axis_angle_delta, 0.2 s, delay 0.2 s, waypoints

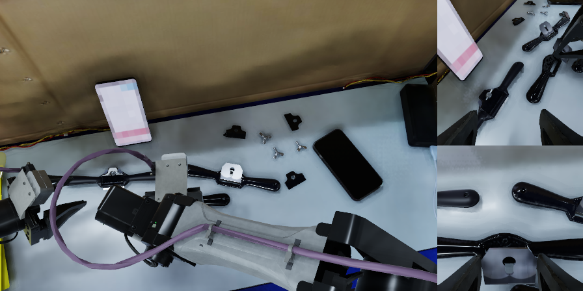R 321 88 63, 53 -9 -84, -11 -99 4, 43. L 354 269 111, 36 -82 -44, -92 -40 1, 50. Camera 112 50 739, 41 -8 -91, -19 -98 0

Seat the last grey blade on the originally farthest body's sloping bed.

right position: 0.6 0.1 0.0; rotation: -0.27 -0.86 -0.42 8.3; gripper: 3.8
left position: 0.1 0.0 0.0; rotation: 0.83 0.18 -0.53 0.4; gripper: 4.9
